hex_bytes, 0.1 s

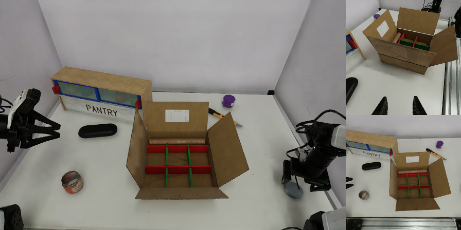R 429 642 372, -1 100 1, -95 -1 31, 85. L -295 403 379, 86 42 30, 34 -2 -94, 31. Camera 678, 1 67 74, 100 -2 0

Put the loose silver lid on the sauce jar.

80B7FE81F800800800175800800800800800800AC3
